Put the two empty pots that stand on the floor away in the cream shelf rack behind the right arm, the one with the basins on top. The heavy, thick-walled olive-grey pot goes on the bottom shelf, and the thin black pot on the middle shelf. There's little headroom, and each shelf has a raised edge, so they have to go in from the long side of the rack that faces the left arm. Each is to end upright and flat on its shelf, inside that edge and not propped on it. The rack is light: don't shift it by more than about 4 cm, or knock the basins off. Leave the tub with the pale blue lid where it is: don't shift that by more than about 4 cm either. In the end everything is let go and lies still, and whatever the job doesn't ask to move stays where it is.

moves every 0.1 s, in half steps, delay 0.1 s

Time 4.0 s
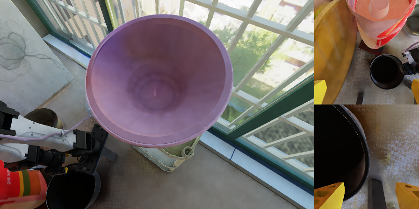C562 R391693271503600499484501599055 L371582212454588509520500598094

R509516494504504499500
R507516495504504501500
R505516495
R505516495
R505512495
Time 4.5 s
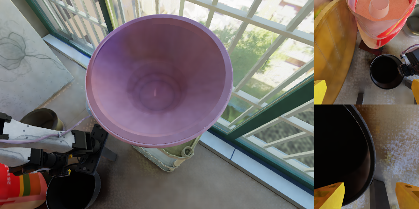C562 R393697269504600500484501599055 L371582212454588509520500598094

R504508497
hold
hold
hold
hold
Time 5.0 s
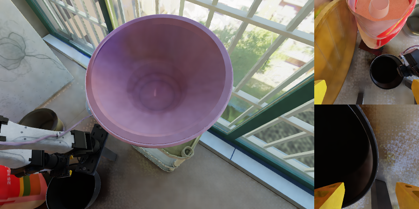C562 R394698268504600500484500599055 L371582212454588509520500598094

hold
hold
hold
hold
R498518502502500500500
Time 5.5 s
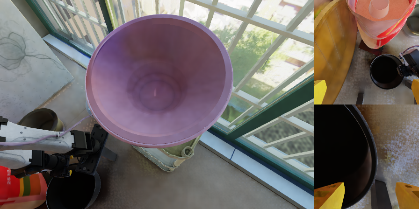C562 R393698268503600502486499599055 L371582212454588509520500598094

R496538503
R499558506
R493570505504500497500
R491570504
R489568504
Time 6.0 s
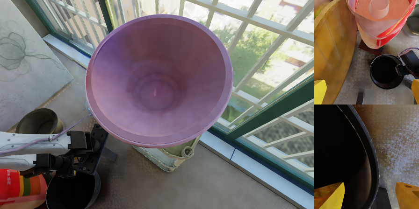C562 R394709269504600503486497599055 L371582212454588509520500598094

R491556504
R490548502
R490532500
R488522500
R490510500
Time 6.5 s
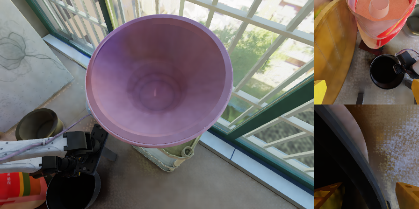C562 R394719269505600504486497599055 L371582212454588509520500598094

R490506500
R488502500498498502488
R490502500498498502488
R490502500498498502495
R490502500
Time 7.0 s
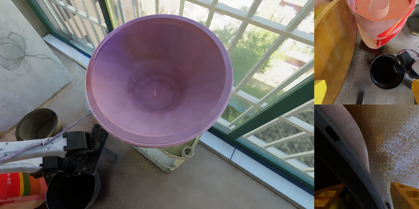C562 R394720269505600504486497599044 L371582212454588509520500598094

R492502502
R494502501
R498500500500498500460
R500500500500500500460
R498500498500500500481
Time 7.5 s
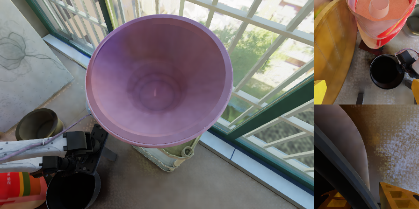C562 R393720269504600503485498599012 L371582212454588509520500598094

R501500504502498500495
R503500504502498500495
R503500504502498500495
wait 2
R500488502
R500476502
R492456500
R491440498
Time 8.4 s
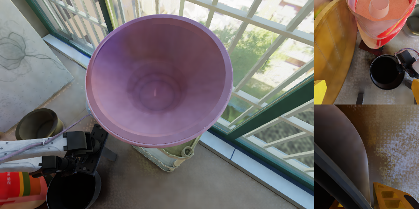C562 R393719270504600504485496599005 L371582212454588509520500598094

R490432490495502505495
R487434478489502504495
R486458480489506506500
R489478484491506506500
R497488486492506502500
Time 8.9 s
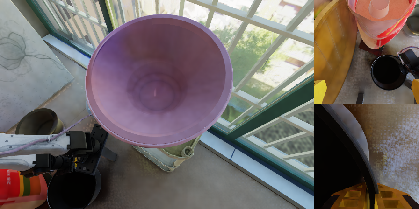C562 R393709271505600507483494598004 L371582212454588509520500598094

R495490487492506502497
R495490487493506504497
R495490487493506504497
R493490487493506504497
R495492487492504502497
R500496488492502500497
R502500489492502500497
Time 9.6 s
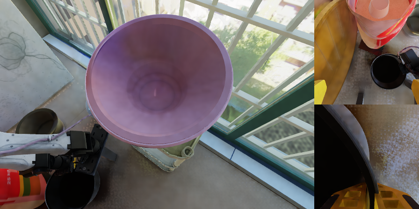C562 R392708271502600507485494599004 L371582212454588509520500598094

R502500491493500497497
R503500493
R501500496
R497500496
hold
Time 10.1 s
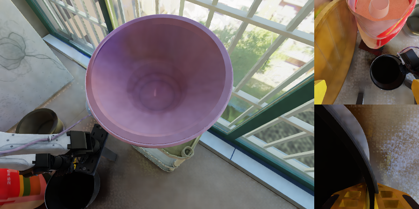C562 R393708270504600504485497599004 L371582212454588509520500598094

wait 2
R496512499
R495524497
R500534498498498502497
R504542499
R511530502501498496532
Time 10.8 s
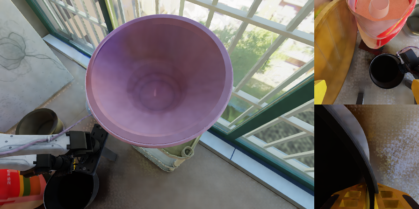C562 R391711269501600502486498599004 L371582212454588509520500598094

R513522506503498493532
R509516513507498496519
R511516516509498496500
R512514518511498496500
R512514520512498498500
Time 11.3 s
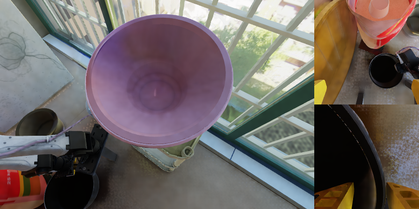C562 R391712267502600498486502599034 L371582212454588509520500598094

R507522517510498498510
R503526514508498500510
R502526512506500499505
R500518508
R499514506
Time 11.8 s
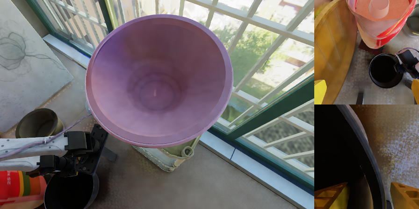C562 R393716268504600500485500599044 L371582212454588509520500598094

R499516506
R500518508
R502518508
R502514508
R499508506
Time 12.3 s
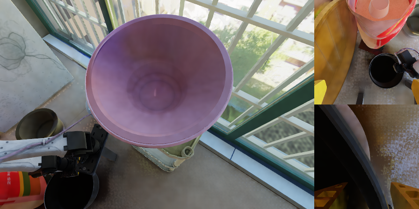C562 R392720268504600500485500599044 L371582212454588509520500598094

R501504506
R499502506
R502502508
R502502508
R501502506
R501502504
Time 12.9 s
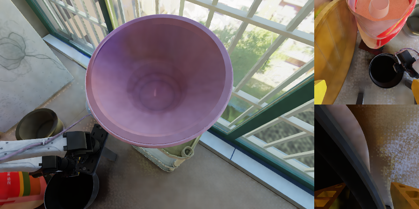C562 R393720269504600501485500599044 L371582212454588509520500598094

hold
hold
R498500500500500502460
R500500500500500500460
R502500502500500500480
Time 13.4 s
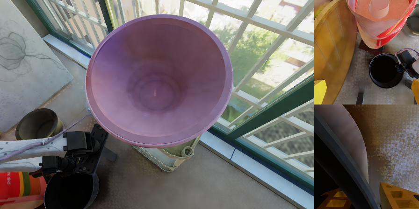C562 R392721269503600502485498599012 L371582212454588509520500598094

R504500499500500498495
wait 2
R504500499
hold
R502488500
R502476500
R495456497
R493438495
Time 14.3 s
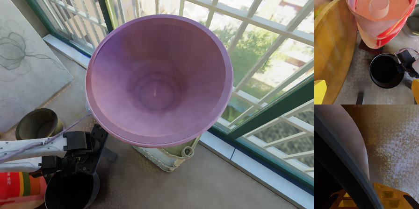C562 R393719270504600504485496599005 L371582212454588509520500598094

R485432489493500507496
R480434482490500510496
R480454482489500508496
R484472483489500506496
R491486484491500504496
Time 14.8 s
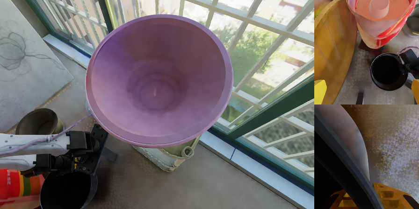C562 R392710271503600506485494599005 L371582212454588509520500598094

R493488483491500504496
R491488484491500504496
R491488484491500504496
R491490484491500504496
R495494487492500502496
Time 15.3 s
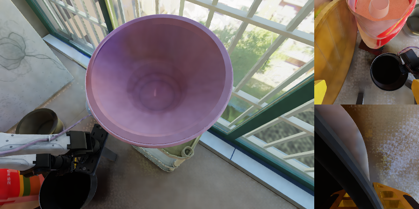C562 R392709271503600505485495599005 L371582212454588509520500598094

R500496490
R501498494
hold
hold
hold
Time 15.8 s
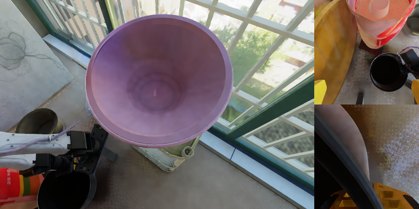C562 R392708269503600503485498599005 L371582212454588509520500598094

hold
R496478489498498500496
R495456476
R486428458494496501496
R481414447491498504496
R474404442487498507496
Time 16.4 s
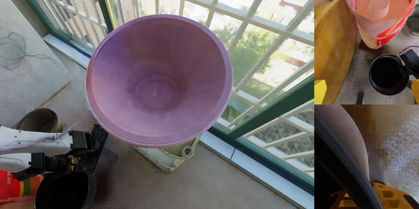C562 R394699267507600503481498598005 L371582212454588509520500598094

R467402437485500509496
R466398440484500509496
R466394442484498509496
R470390451483496507496
R471386455484492509496
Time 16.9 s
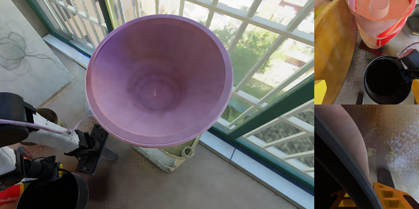C562 R394678259508600498478504597005 L371582212454588509520500598094

R470382463482488510496
R469380469480484510496
R467378478478478511496
R466376484476474511496
R465378489476468511496
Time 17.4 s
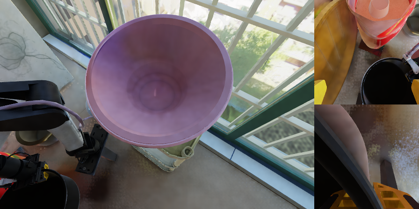C562 R394656257509599491471511595005 L371582212454588509520500598094

R465380487474462511496
R472398481472456512496
R477412476471454510496
R491432473473450507496
R498442470473450507496
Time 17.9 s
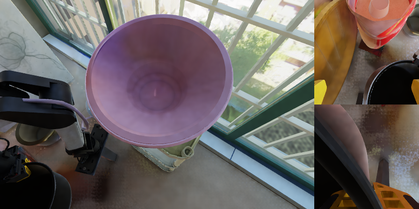C562 R392637257510598482451521585005 L371582212454588509520500598094

R506454468475448505496
R511458465474448503496
R519464462472446502496
R524468458471446500496
R535474450471444498496
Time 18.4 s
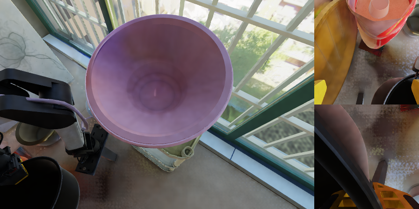C562 R396632255518595476429530563005 L371582212454588509520500598094

R540478447471444496496
R552482443472446491496
R564486440473446489496
R574492440481450485496
R583498447486454480496
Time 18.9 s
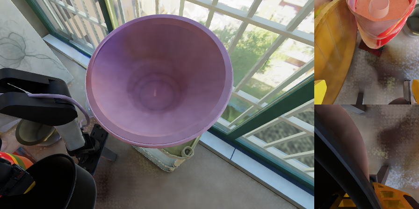C562 R405630247530592474412537529005 L371582212454588509520500598094

R568500462490468482496
R572500471497470484496
R580498474502466487496
R567498480502474489496
R567502489505476495496
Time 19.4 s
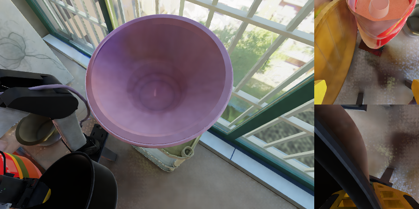C562 R419631240540590482409541500005 L371582212454588509520500598094

R572508494509472502496
R584516500512466510496
R581522506513468516496
R550518506512486510496
R545522511511488512496
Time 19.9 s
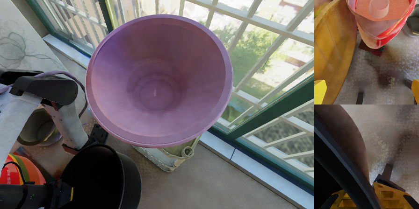C562 R435633241537593498410535475005 L371582212454588509520500598094

R554528514509482515496
R550524517510484510496
R551524522510484510496
R556524524508480511496
R556524524508482509496
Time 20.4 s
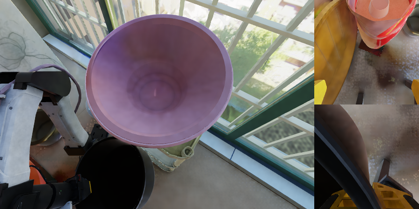C562 R445638245527596507413527459005 L371582212454588509520500598094

R555522532509482506496
R560520535509478504496
R556518538509480502496
R559516541510478498496
R562516545511478496496
